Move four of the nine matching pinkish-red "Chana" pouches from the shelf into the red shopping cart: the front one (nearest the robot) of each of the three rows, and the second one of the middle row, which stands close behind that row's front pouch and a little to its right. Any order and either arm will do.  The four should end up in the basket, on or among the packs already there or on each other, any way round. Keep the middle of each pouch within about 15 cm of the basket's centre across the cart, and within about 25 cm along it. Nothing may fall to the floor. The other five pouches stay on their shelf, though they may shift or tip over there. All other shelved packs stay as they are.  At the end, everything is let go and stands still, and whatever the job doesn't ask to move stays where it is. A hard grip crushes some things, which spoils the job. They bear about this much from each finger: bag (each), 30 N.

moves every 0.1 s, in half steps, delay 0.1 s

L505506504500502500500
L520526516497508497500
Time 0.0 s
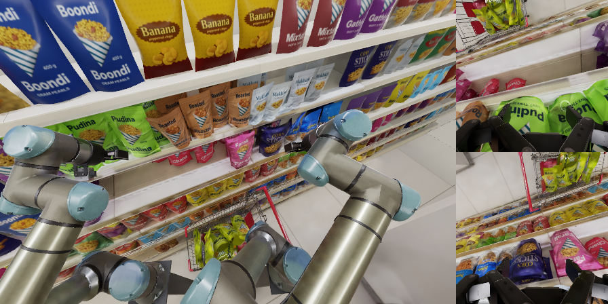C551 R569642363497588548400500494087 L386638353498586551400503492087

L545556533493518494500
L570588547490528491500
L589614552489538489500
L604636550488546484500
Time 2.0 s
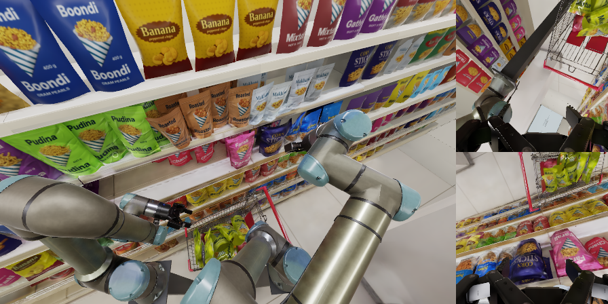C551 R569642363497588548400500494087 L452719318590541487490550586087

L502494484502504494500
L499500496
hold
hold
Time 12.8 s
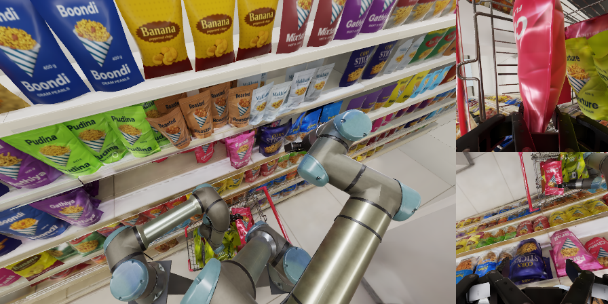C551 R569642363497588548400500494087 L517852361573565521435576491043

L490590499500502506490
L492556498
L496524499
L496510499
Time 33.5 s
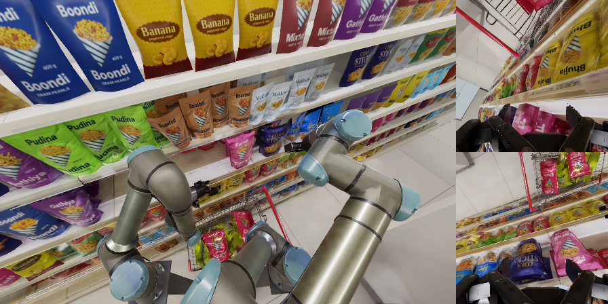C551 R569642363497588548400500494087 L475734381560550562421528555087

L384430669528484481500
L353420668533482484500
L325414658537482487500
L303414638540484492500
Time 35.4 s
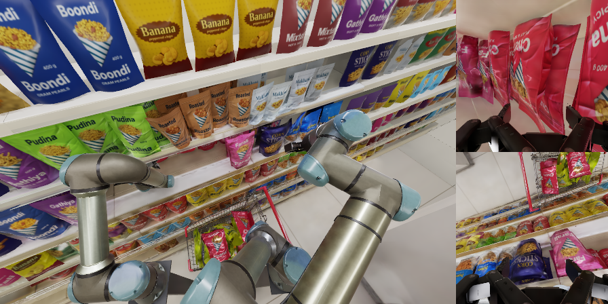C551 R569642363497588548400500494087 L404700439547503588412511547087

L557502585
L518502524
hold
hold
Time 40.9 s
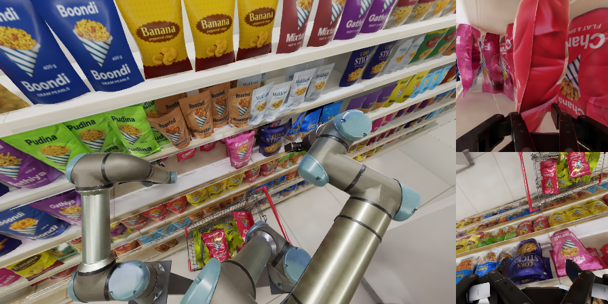C551 R569642363497588548400500494087 L415697435561498579422511561045

L545502481485506485490
L559502475480506482490
L569504468475508478490
L580504460472510475490
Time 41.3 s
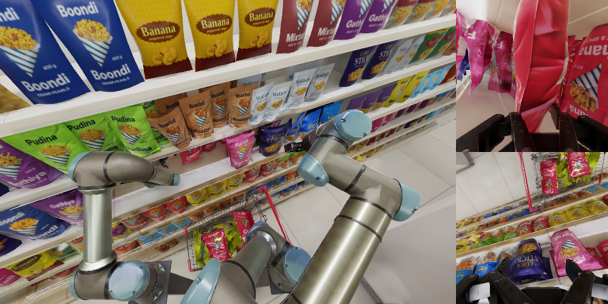C551 R569642363497588548400500494087 L425697431564501576426527562045

L588506452466510472490
L595504444463510469490
L602504433459512468490
L604506425455512467490
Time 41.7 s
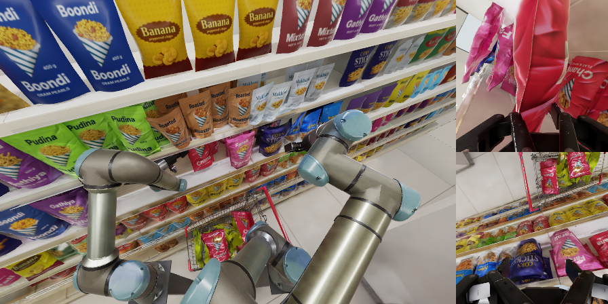C551 R569642363497588548400500494087 L442698421570505571438554557045

L604508417451512467490
L602508410449512467490
L599506401447512468490
L594508396444510470490
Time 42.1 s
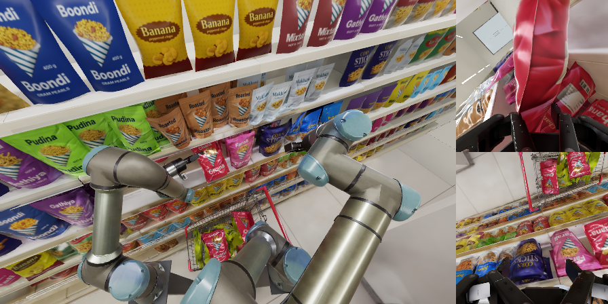C551 R569642363497588548400500494087 L461700405577511563456581539045

L587508390442510471490
L582510386442508471490
L573508381441508473490
L565508381442506477490
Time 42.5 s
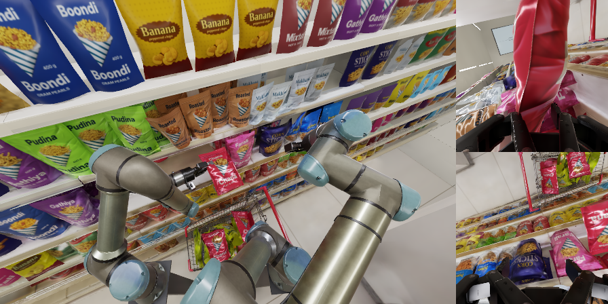C551 R569642363497588548400500494087 L475701387582517554472595512045

L554508380441506479490
L548510383443504482490
L537508384443502482490
L529508390446502487490
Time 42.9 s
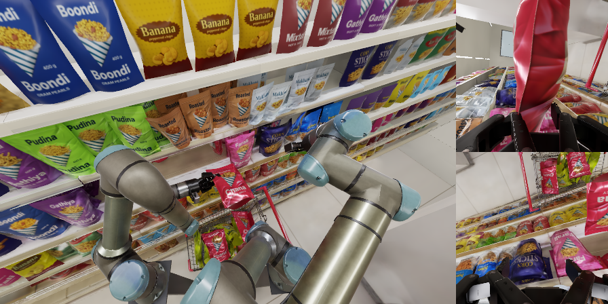C551 R569642363497588548400500494087 L486703362587525542486595472045

L519506395447502487490
L513508404451502490490
L507508410455500491490
L504506420460498495490
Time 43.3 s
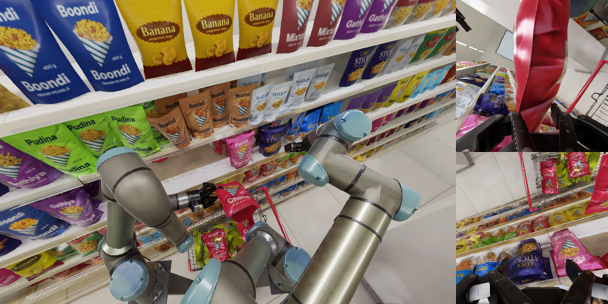C551 R569642363497588548400500494087 L488704346589530533491584446045

L500504427464498496490
L497504437468498497490
L496504447473500499490
L495502459480500498490
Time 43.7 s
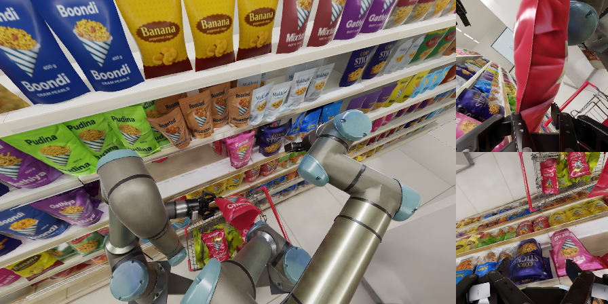C551 R569642363497588548400500494087 L488705333590535527494570429045

L495502472485500500490
L497504482490498499490
L500502494
hold
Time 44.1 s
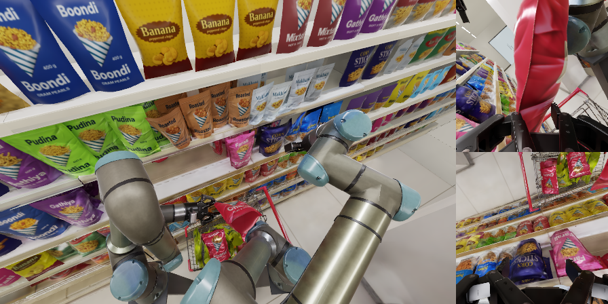C551 R569642363497588548400500494087 L488705328590537524495563423045

hold
hold
hold
L496510505496500499490
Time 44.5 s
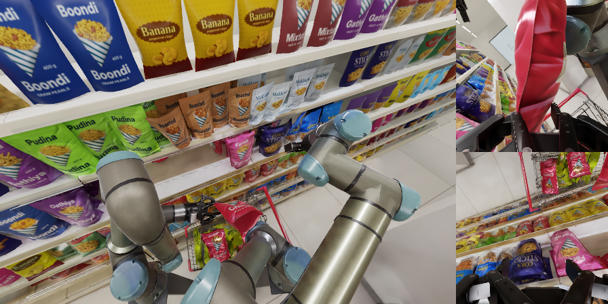C551 R569642363497588548400500494087 L488705328590537524495563423044

L485536517490498499490
L469566531480494497490
L453588535472492496490
L448586529473492494490
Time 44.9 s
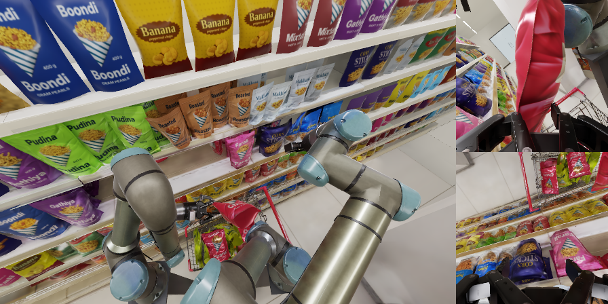C551 R569642363497588548400500494087 L484713331590537523497557418044

L458562515480494497490
L479530507492496498490
L494508500
hold
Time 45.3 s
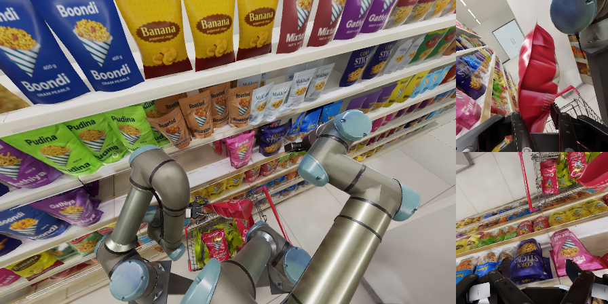C551 R569642363497588548400500494087 L478722334590538522501548412043

hold
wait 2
L505508505
L518528518505504504490
L537560537512506508490
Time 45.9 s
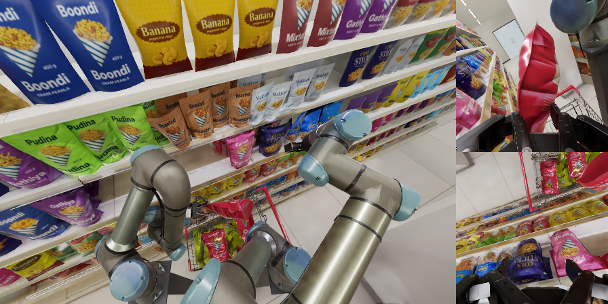C551 R569642363497588548400500494087 L479724335590538522501548412043

L555596555521510512490
L570628570527512514490
L579658574532516517490
L581682573536518520490
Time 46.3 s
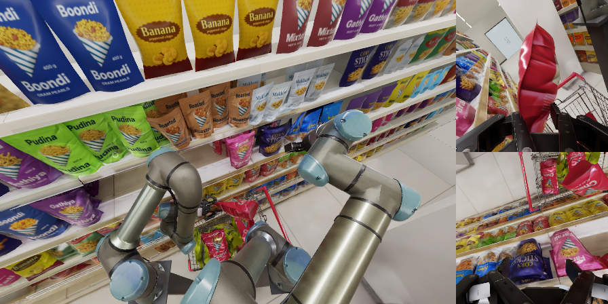C551 R569642363497588548400500494087 L490745347588542522490561422043

L581706566540520522490
L577720557542522522490
L569732544541522524490
L556734530541524524490
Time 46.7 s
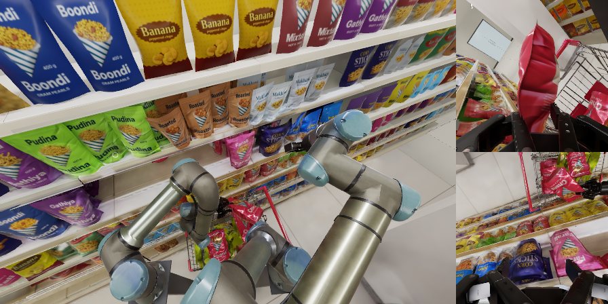C551 R569642363497588548400500494087 L505784358585549522471576442043

L541730516541524524490
L530718504539524523490
L518700495535522522490
L507674490530520519490
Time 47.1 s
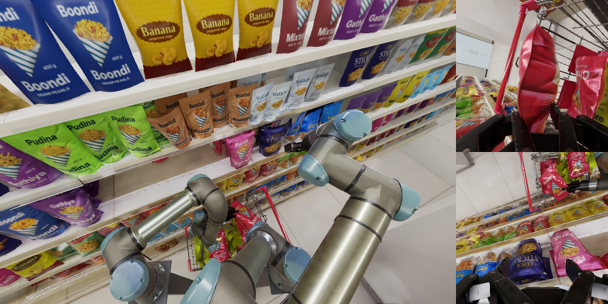C551 R569642363497588548400500494087 L511820359581555523454582465043

L499644487523518515490
L497608489518514511490
L498566493510508507490
L497530495505504504490
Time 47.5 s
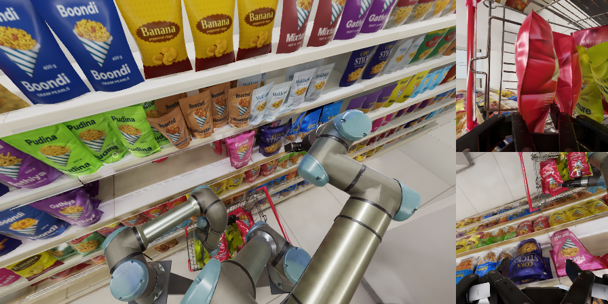C551 R569642363497588548400500494087 L511844358578558522445581482042

L499508498
hold
hold
hold
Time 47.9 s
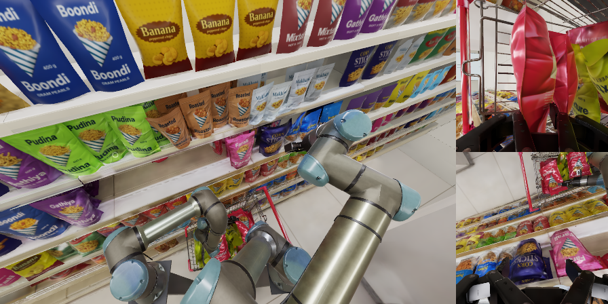C551 R569642363497588548400500494087 L511847357578559522444581484040

hold
L500504500
L500506500
L500508500
L500506500
L500506500
L500506500
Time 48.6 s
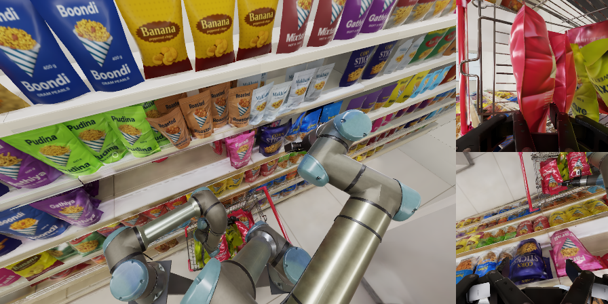C551 R569642363497588548400500494087 L511848357578559522444581484040

L500506500
L500506500
L500506500
L500506500
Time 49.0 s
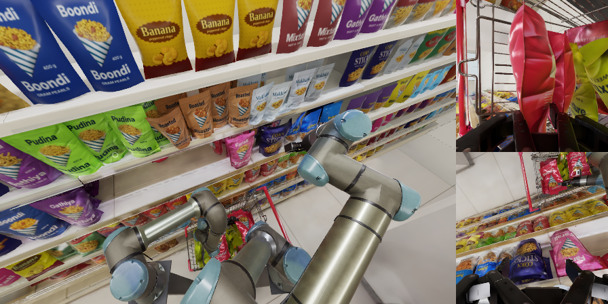C551 R569642363497588548400500494087 L511849357578559522444581484040

L500506500
L500506500
L500506500
L500506500
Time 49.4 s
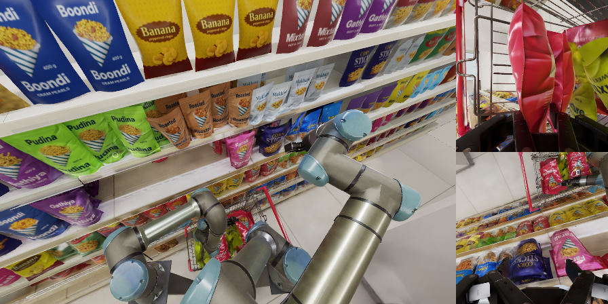C551 R569642363497588548400500494087 L511850357578559522444581484040

L500506500
L500506500
L500506500
L502506501
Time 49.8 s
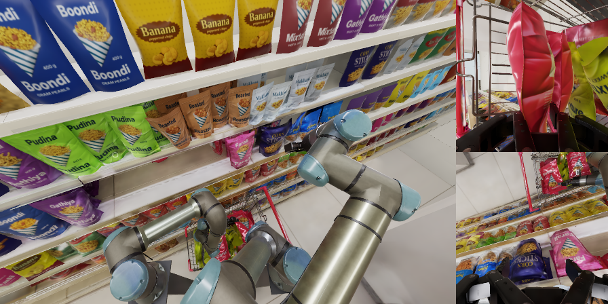C551 R569642363497588548400500494087 L511851357578559522444581484040

L500500500
L500500500
hold
L503498503
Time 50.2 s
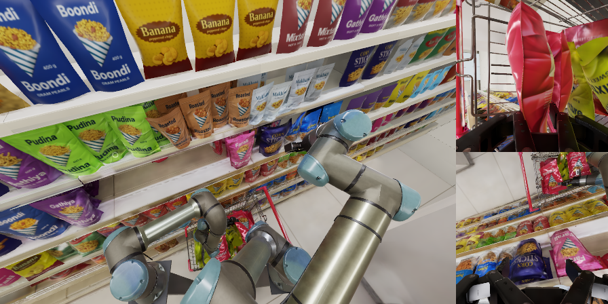C551 R569642363497588548400500494087 L510851357578559522443581484040

L501498502
L502496501500500500540
L502496501500500500540
L502496501500500500540
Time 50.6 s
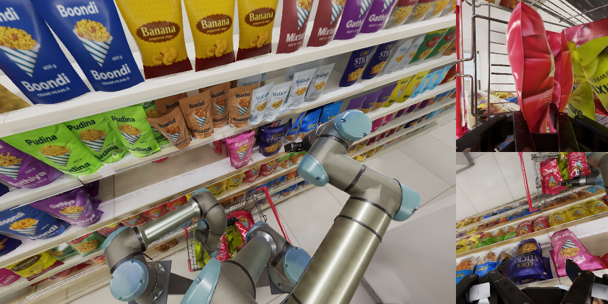C551 R569642363497588548400500494087 L511851357578559522443581484044

L501496502500500500539
L474470495501500498526
L446448485501500498513
L423420478
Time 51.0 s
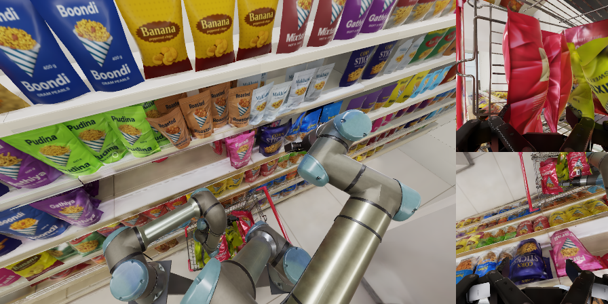C551 R569642363497588548400500494087 L506847356578559522444581484087

L425410479
L451390488
L482382497
L501420502
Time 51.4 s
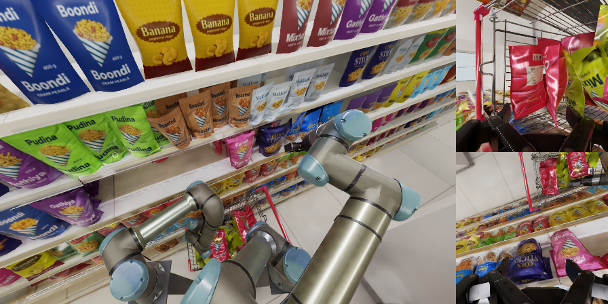C551 R569642363497588548400500494087 L497828353578559522444581484087

L502466501
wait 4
L502502501
L507510506499500504500
L515520513495500509500
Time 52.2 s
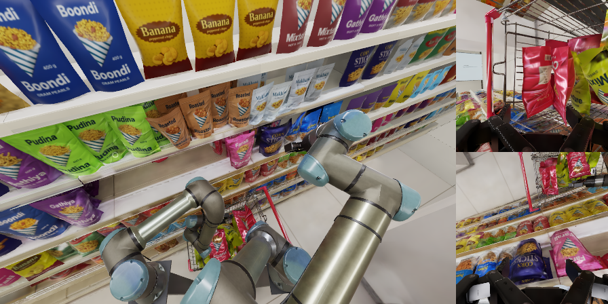C551 R569642363497588548400500494087 L497824353578558522444581484087

L525528522494498513500
L536532529494498515500
L543540533493498519500
L546544536490500522500
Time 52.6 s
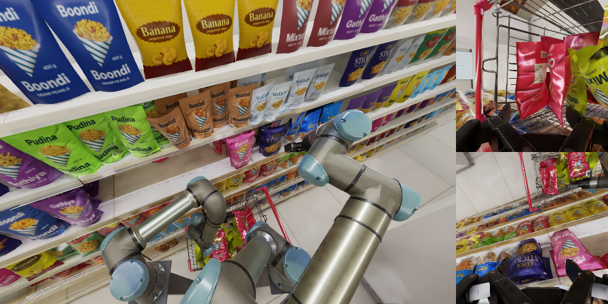C551 R569642363497588548400500494087 L501830357573566520437575480087

L550544537489500524500
L552542537490500526500
L556540537490500528500
L557536535491500531500
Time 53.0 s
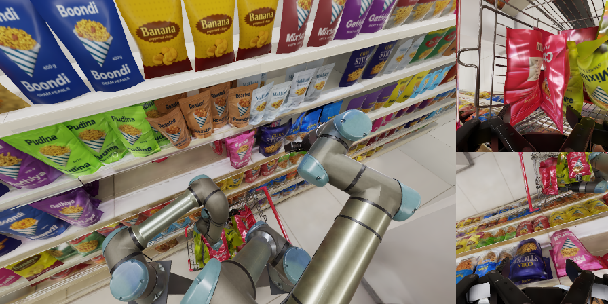C551 R569642363497588548400500494087 L510839363561578516426563475087

L555530532491500531500
L553524527491500531500
L549516526491502531500
L546506521491502531500
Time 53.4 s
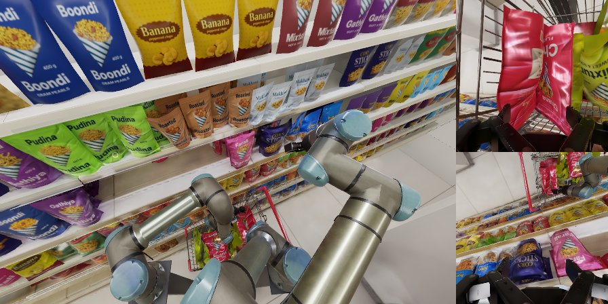C551 R569642363497588548400500494087 L520846369542590510414543472087

L543498518493504531500
L538490513493504531500
L534486512494504529500
L529480508495504526500
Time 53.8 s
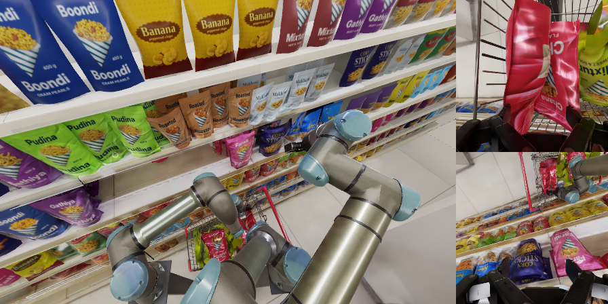C551 R569642363497588548400500494087 L527845371523597504407523472087

L525478507498504522500
L520476503498504520500
L515478504498504516500
L512480503497502512500
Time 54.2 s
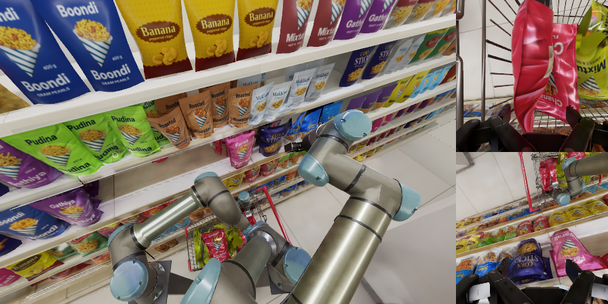C551 R569642363497588548400500494087 L530842372509600502404510474087

L508486502498502506500
L506492502
L504496501
L503496503
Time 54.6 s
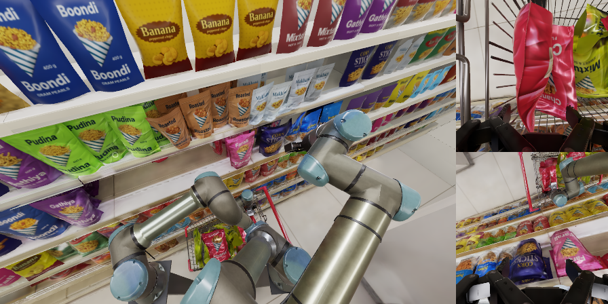C551 R569642363497588548400500494087 L531841372507600501403507475087

L502496501
L502496501
L502496501
hold
hold
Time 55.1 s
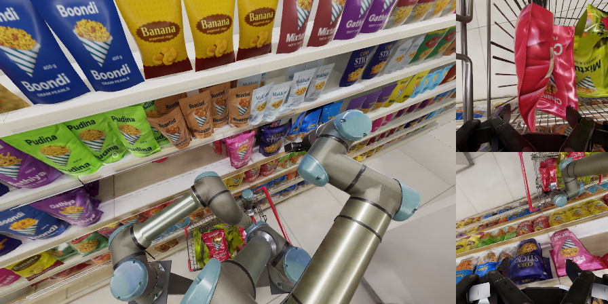C551 R569642363497588548400500494087 L531841372507600501403507475087

hold
L500502500500500500494
L500504500500500500494
L500506500500500500495
L500508500
L500510500
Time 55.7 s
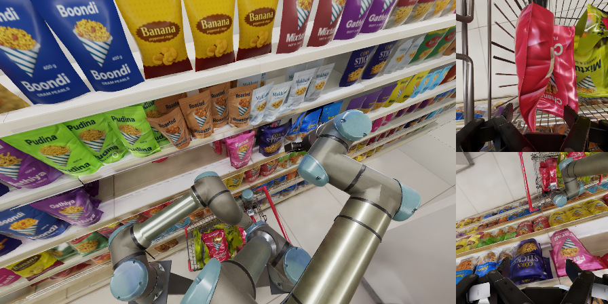C551 R569642363497588548400500494087 L532841372507600501403507475081

L500510500
L498510499
L498510499
L498510499
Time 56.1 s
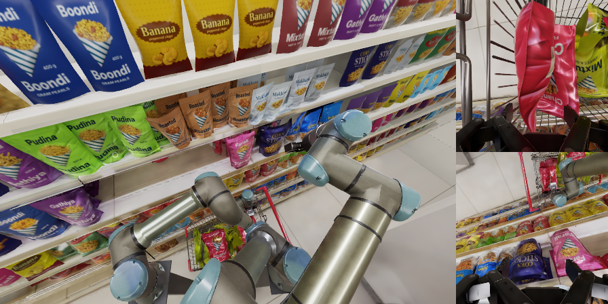C551 R569642363497588548400500494087 L532842372507600501403507475081

L500510500
L498510499
L500510500
L498510499
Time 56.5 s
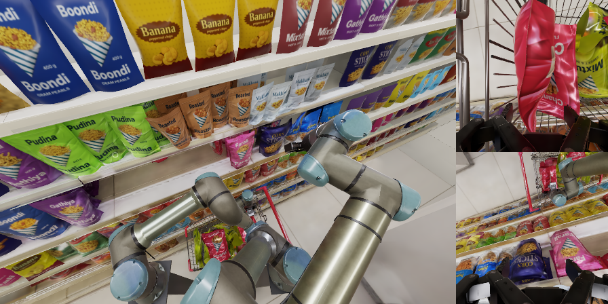C551 R569642363497588548400500494087 L532843372507600501403507475081

L500510500
L500508500
L500508500
L498510499
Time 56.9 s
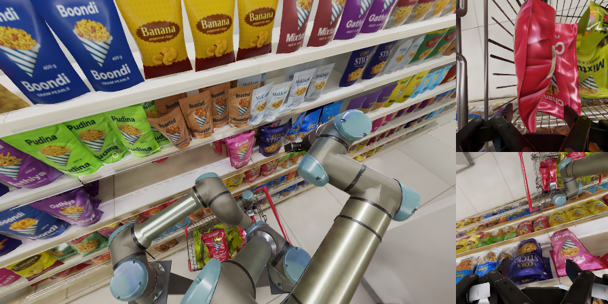C551 R569642363497588548400500494087 L532844373507600501403507475081

L498510499
L498510499
L500510500
L500510500
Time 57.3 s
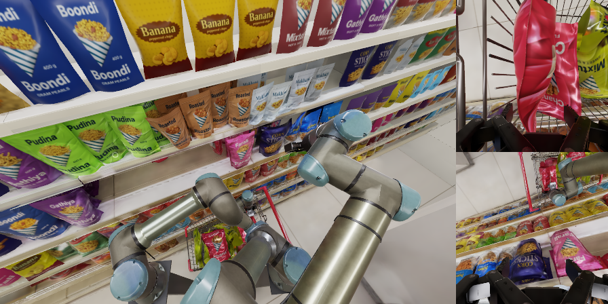C551 R569642363497588548400500494087 L532845373507600501403507475081

L500510500
L498510499
L498510499
L498508499
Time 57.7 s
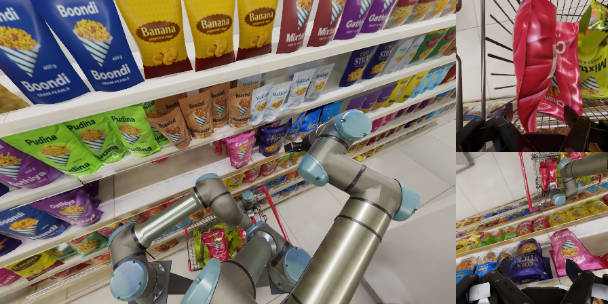C551 R569642363497588548400500494087 L532846373507600501403507475081

L498510499
L500510500
L500510500
L498508499
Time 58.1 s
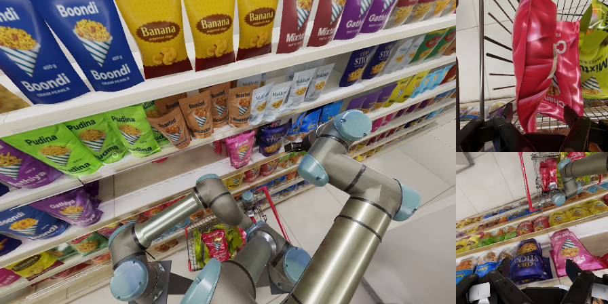C551 R569642363497588548400500494087 L532847373507600501403507475081

L498510499
L498510499
L500510500
L498510499
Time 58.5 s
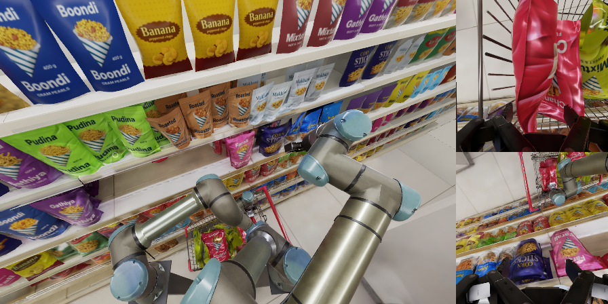C551 R569642363497588548400500494087 L532848373507600501403507475081

L500508500
L499510498500500500494
L500508500500500500494
L498510499500500500494
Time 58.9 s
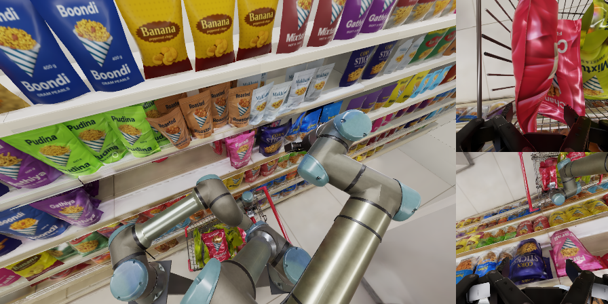C551 R569642363497588548400500494087 L532849373507600501403507475076

L498510499
L496510499
L500510500
L500510500
